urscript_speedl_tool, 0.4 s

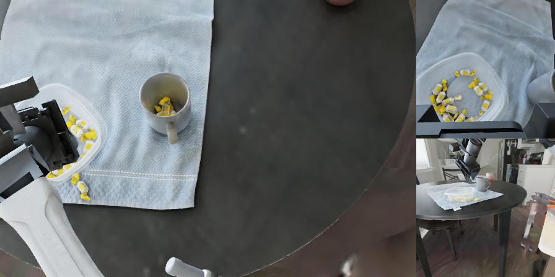R -240 880 325, 6 73 68, 95 -25 18, 41. Camera 1003, 0 93 36, 100 0 0

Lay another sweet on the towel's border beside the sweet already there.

speedl(in_tool([0.025, -0.013, 0.055, 0.02, -0.01, -0.01]), a=5)
rq_move(136)
